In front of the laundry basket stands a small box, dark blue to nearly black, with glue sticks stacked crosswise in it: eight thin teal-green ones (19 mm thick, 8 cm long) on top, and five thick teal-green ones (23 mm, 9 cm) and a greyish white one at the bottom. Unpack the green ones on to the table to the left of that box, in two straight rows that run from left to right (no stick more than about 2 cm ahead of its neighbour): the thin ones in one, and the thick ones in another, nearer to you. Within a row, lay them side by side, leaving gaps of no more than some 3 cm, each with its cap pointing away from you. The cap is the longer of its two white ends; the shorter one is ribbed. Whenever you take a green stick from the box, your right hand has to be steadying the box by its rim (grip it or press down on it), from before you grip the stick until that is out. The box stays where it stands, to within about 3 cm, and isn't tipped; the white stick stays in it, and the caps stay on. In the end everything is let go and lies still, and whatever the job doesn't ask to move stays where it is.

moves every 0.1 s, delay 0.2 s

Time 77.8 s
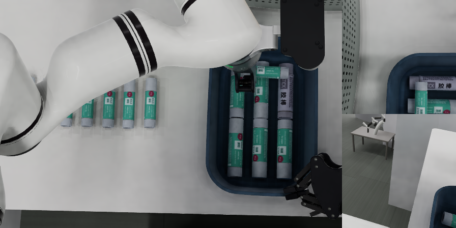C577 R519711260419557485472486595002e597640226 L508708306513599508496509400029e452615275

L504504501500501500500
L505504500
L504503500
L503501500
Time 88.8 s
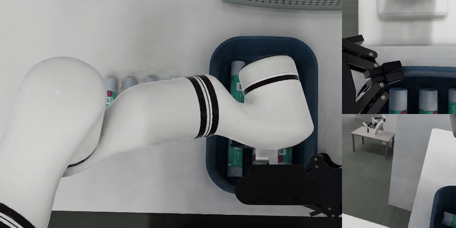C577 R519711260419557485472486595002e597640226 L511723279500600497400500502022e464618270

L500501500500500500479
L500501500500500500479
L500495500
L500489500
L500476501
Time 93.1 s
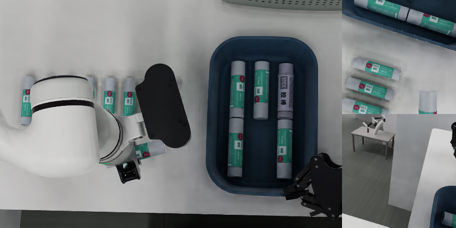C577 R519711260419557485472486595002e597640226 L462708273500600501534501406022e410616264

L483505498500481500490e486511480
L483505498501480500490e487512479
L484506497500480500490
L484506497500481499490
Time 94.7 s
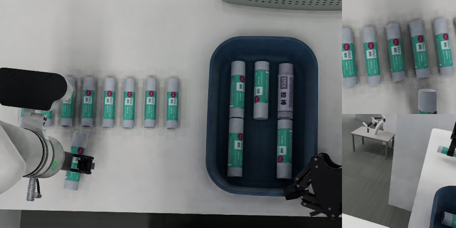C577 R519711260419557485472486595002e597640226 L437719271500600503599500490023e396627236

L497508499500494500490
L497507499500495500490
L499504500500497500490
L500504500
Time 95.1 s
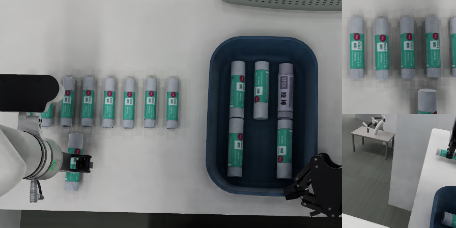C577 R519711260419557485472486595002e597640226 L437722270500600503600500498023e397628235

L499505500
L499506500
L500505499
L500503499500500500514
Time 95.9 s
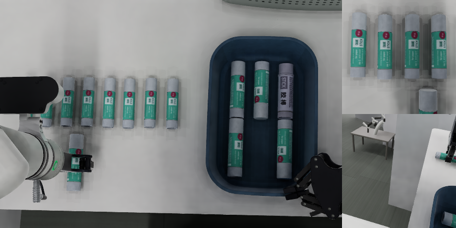C577 R519711260419557485472486595002e597640226 L436724271500600503600500499031e397629234

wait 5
L501484499
L502468500
L518461504
L534461505
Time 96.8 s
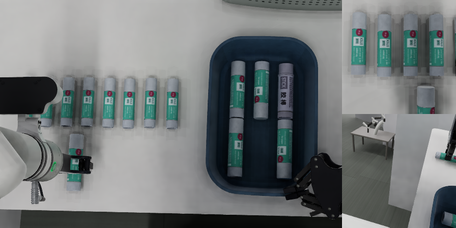C577 R519711260419557485472486595002e597640226 L438716270500600503600500499031e398628238

L544465506500502501500
L541471507500502503500e538512538
L538478506500502503500e541512533
L536484504500501503500
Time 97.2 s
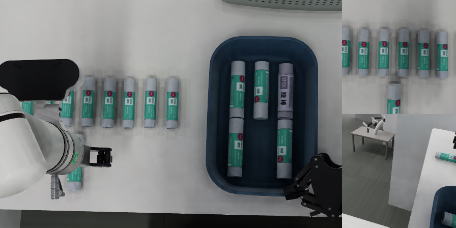C577 R519711260419557485472486595002e597640226 L451704272497600502600503499031e406629248

L534489504500501503500
L536492504500502503500
L536497504499501503500
L536500504499501504500e540492523
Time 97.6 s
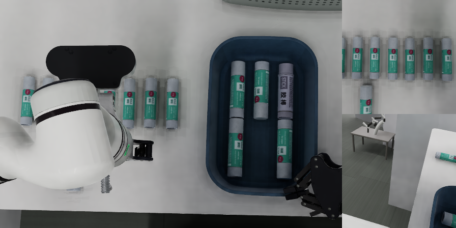C577 R519711260419557485472486595002e597640226 L466699273493600502600507499031e423631259

L535504504500501504500e539489520
L536506505500502503500
L535508504500501503500
L536509504500501503500
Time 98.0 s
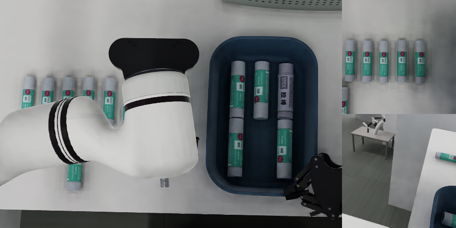C577 R519711260419557485472486595002e597640226 L480701275487599501599513498031e439628266

L535510503500501503500e541487507
L534510503500501503500e539484506
L521506502
L517507501
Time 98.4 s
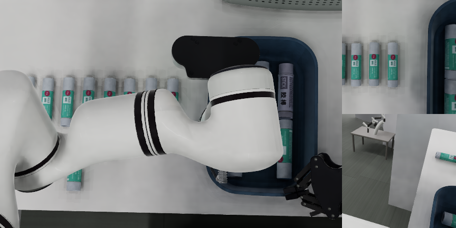C577 R519711260419557485472486595002e597640226 L494706276482598501598518498031e455625268

L515511502500501502500
L517510501e523488500
L512505500e515486504
L507505502
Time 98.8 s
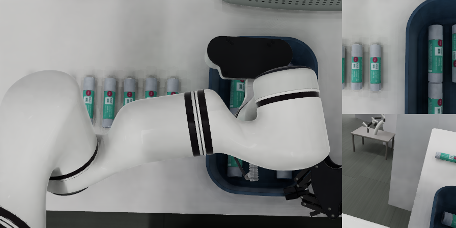C577 R519711260419557485472486595002e597640226 L500710276480598501598520497031e463623267

L505507503500500501500
L505508500
L505506499
L504504500e506491503
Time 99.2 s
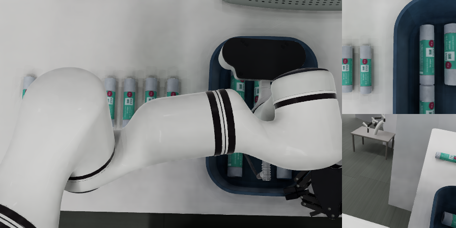C577 R519711260419557485472486595002e597640226 L502712277479598501598521496031e467620267

L502504501e505489504
L501503502
L500504501
L500505500
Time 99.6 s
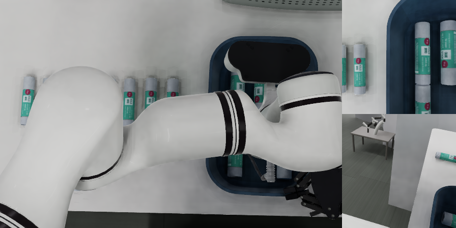C577 R519711260419557485472486595002e597640226 L503714277480598501598520496031e469618267

L500503500
Le503495502
Le503495502
hold
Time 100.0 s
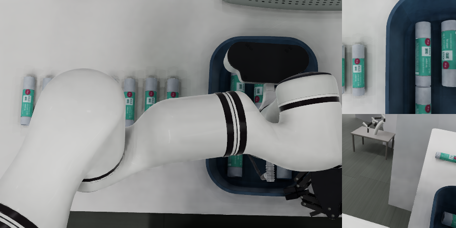C577 R519711260419557485472486595002e597640226 L502716277480598501598520496031e469618267

hold
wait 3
L498510500500499500500
L496521500
L496520498
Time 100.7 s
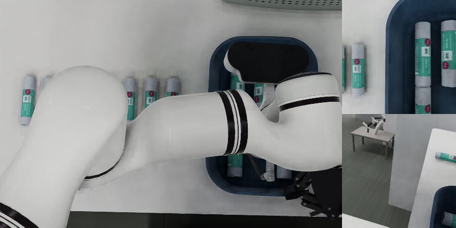C577 R519711260419557485472486595002e597640226 L502718277480598501598520497031e470618267

L498514498
L499507499500500500470
L501502499500500500470
L501501499500500500479
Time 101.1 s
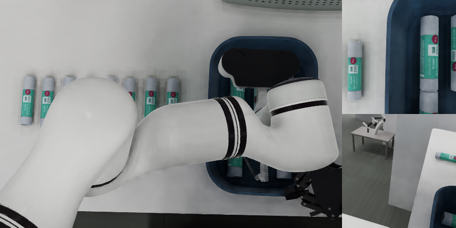C577 R519711260419557485472486595002e597640226 L501723277479598501598521498022e470620266

L501500499500500500479
L501500499500500500479
L501495500
L500490500
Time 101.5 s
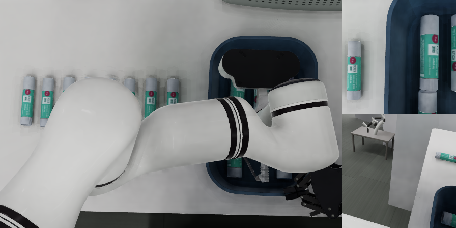C577 R519711260419557485472486595002e597640226 L501723277479598501598521498022e470619267

L500476500
L500466500
L500477502e496482511
L499493502e500490505
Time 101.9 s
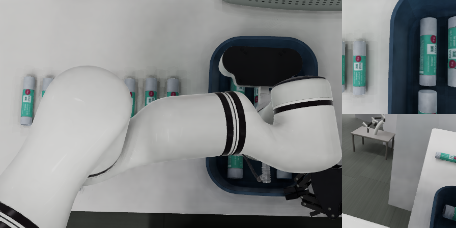C577 R519711260419557485472486595002e597640226 L501714276480598501598520498022e469616269

hold
hold
hold
L493487499
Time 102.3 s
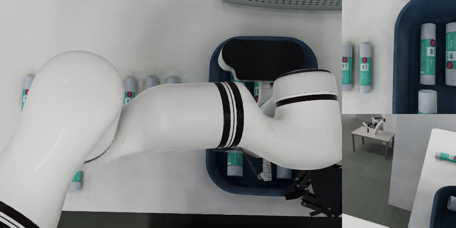C577 R519711260419557485472486595002e597640226 L501713277479598501598521498022e467611272

L486474498
L476474499
L471479498500500499490
L466489497500499498490
L463497497500499498490
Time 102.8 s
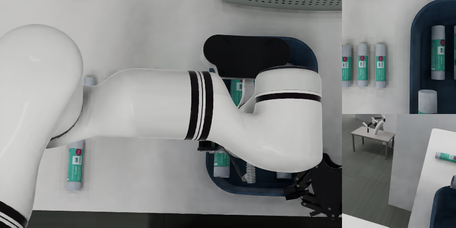C577 R519711260419557485472486595002e597640226 L492703275481598501598519497022e456608276

L463504497500499497490
L465508497500499496490
L466512496500499496490
L467514496500499495490
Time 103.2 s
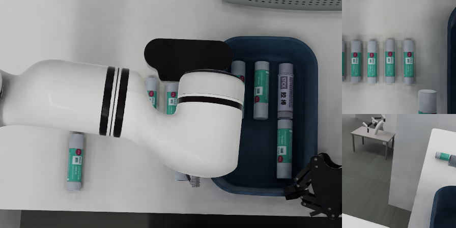C577 R519711260419557485472486595002e597640226 L479704274485599501599515497022e441607278

L467515496500499495490
L467515496500499496490
L468516495499499496490e457510478
L467516495500499496490e457511473
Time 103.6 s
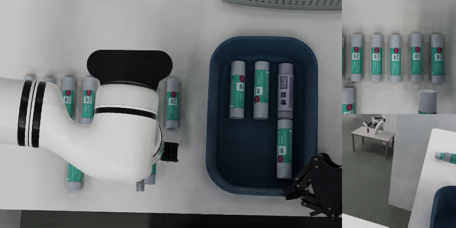C577 R519711260419557485472486595002e597640226 L464710272493600501600507498022e420610272

L468516495500498496490
L473514495499499497490
L480511497500499498490
L485510498e484506483
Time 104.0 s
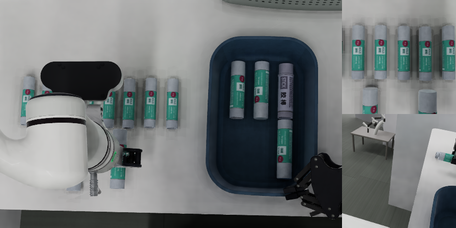C577 R519711260419557485472486595002e597640226 L453716271498600500600502499022e407612264

L487509498500500499490e487507484
L489509498
L491507499500499499490
L495504499
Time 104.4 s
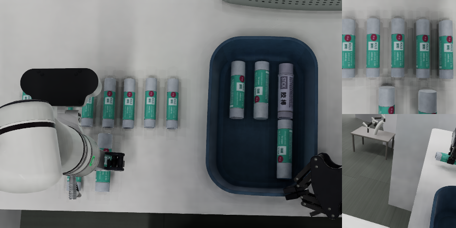C577 R519711260419557485472486595002e597640226 L449719270499600500600501499022e403613260

L496504500
L498505500
L497506499
L498506499e498507493
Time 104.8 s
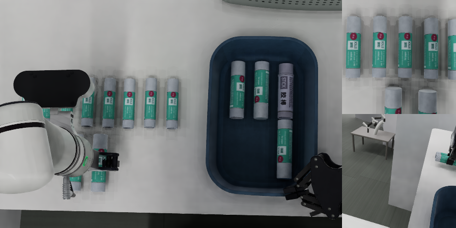C577 R519711260419557485472486595002e597640226 L447721270499600500600501499022e401614258

L498506500e498508492
L498505499
L499503499500500500514
L500502500500500500508
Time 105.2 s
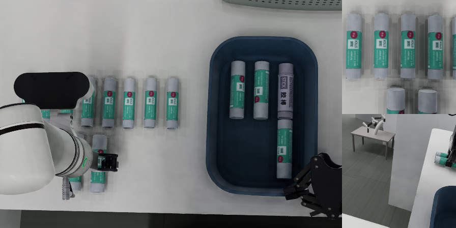C577 R519711260419557485472486595002e597640226 L446723270499600500600501499022e401616256

L500501500500501500506
hold
hold
hold
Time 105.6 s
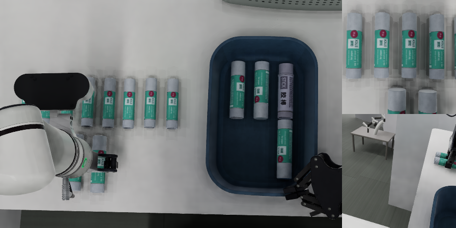C577 R519711260419557485472486595002e597640226 L446724270500600500600500499030e401615256

L500485500
L501469501
L517461510
L532461516
L541466518502501499500e526498524
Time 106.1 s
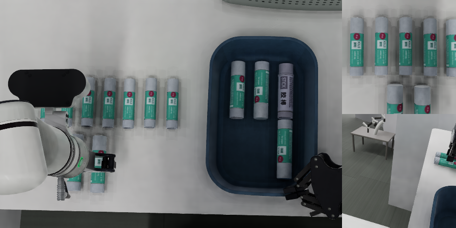C577 R519711260419557485472486595002e597640226 L448714271499600500600501500030e402612259

L539472516e527501521
L534480513501501499500
L532484514503501499500
L531490513
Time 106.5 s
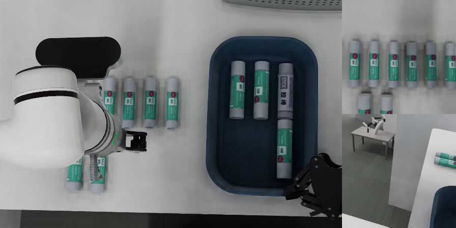C577 R519711260419557485472486595002e597640226 L465701278501600503600500499030e413610269

L534493514502501500500
L534497514503500500500
L534500513e531509508
L533504513502501499500e531511505
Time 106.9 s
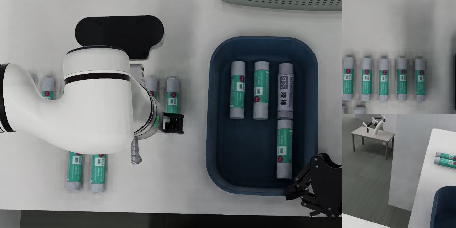C577 R519711260419557485472486595002e597640226 L477699283501600506600500499030e424610273

L533507513503501499500
L533508513
L533509512502501500500
L533510512503501500500
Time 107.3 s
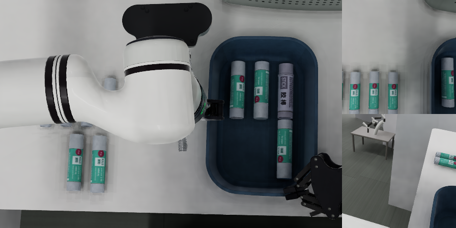C577 R519711260419557485472486595002e597640226 L492702290501600509600499498030e438614275

L533511512503501499500
L530512511
L525512510501501500500
L520509507
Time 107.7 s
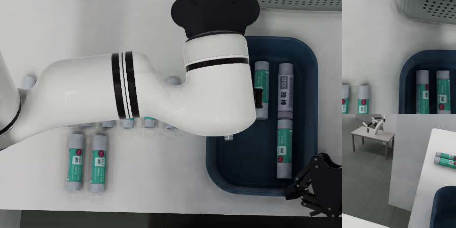C577 R519711260419557485472486595002e597640226 L503707295501599513600499498030e450615275

L515509505501500499500
L512510504
L509509503
L507507502501501500500
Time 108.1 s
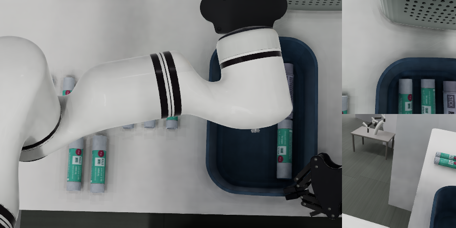C577 R519711260419557485472486595002e597640226 L509711297502599514600498498030e456616273

L504503501
L502504501
L502505501e505495501
L502505500e506494502
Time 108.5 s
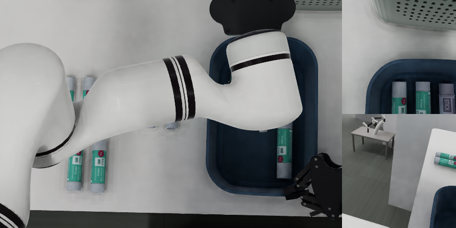C577 R519711260419557485472486595002e597640226 L510713298502599514600498497030e459617272

L502504502
L501505503
L502505500
L502503499
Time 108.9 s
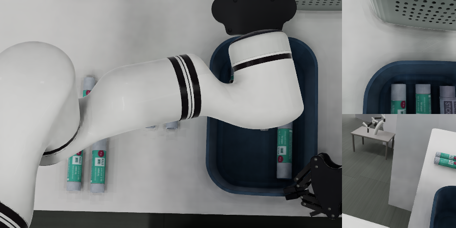C577 R519711260419557485472486595002e597640226 L511715299502599515600498497030e460616272

hold
hold
hold
L501511501
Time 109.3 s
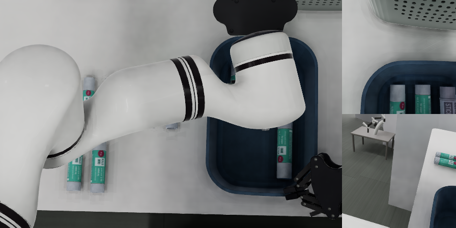C577 R519711260419557485472486595002e597640226 L511716298502599515600498497030e461617271

L501522503
L500520502
L501514500
L501507500500500500470
L500502499500500500470
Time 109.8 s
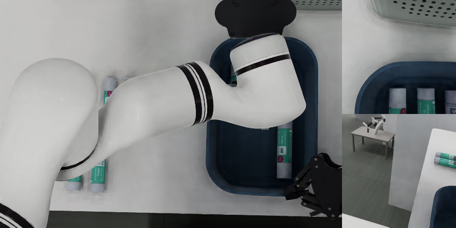C577 R519711260419557485472486595002e597640226 L512723300502599515600498497026e464619269

L500500500500500500479
L500500500500500500479
L499500500500499500479
L499494500
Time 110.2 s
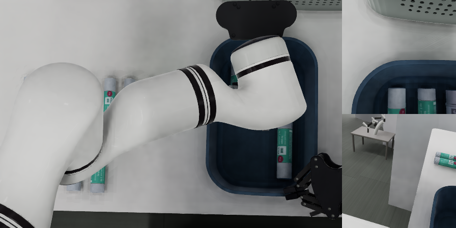C577 R519711260419557485472486595002e597640226 L512723300502599515600498497022e464620269

L500489500
L499477501
L500466501e491476515
L499477503e495481511
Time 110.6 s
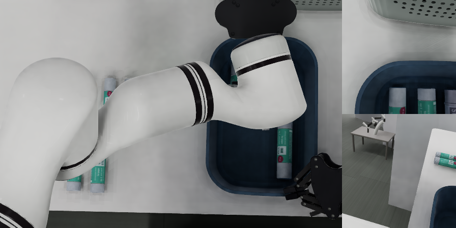C577 R519711260419557485472486595002e597640226 L512719299502599514600498497022e463617271

L499492503
hold
hold
hold
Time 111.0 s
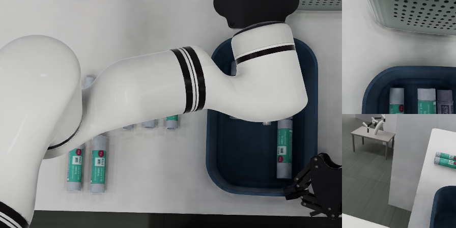C577 R519711260419557485472486595002e597640226 L512713300502599515600498497022e460613274

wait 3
L490493495
L479485489
L477486494500507502490
L483490498499513503490
L488492496499516502490
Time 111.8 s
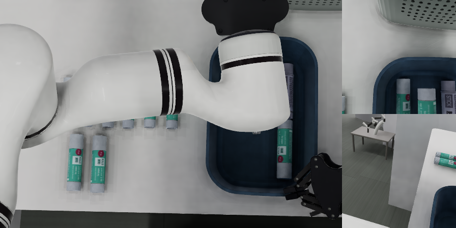C577 R519711260419557485472486595002e597640226 L506708296502599514600499493022e454611276

L488493495499518502490
L487493496498518503490
L487492496498518503490
L487492496499518502490
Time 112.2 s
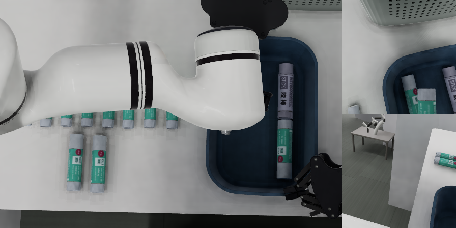C577 R519711260419557485472486595002e597640226 L501705294502599511594502467022e449607278

L488493495499519502490
L487494495499519502490
L487494495498518502490
L486495495498518502490e486500500
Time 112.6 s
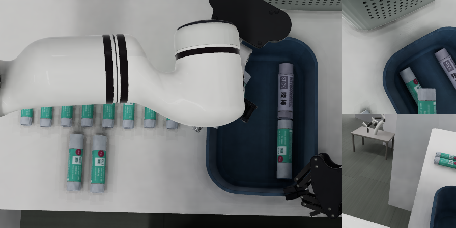C577 R519711260419557485472486595002e597640226 L497702292502600509580504441022e444605279

L487496495499519502490e486501499
L487497494499519501490
L487497495498518501490
L486499495498518501490
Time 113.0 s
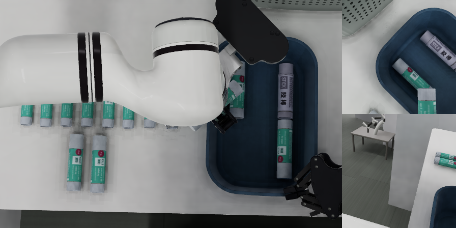C577 R519711260419557485472486595002e597640226 L491700289501600506557504418022e439603279

L486499495498518501490
L486500494498518501490
L487501494499519500490
L487502493499519500490
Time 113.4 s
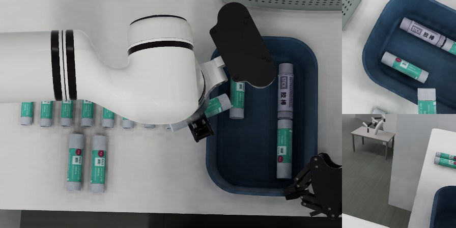C577 R519711260419557485472486595002e597640226 L485700286501600503531503405022e434602279

L486503494498518501490
L487504495498518501490e488505496
L488504495498519500490e487506496
L487505494498519500490
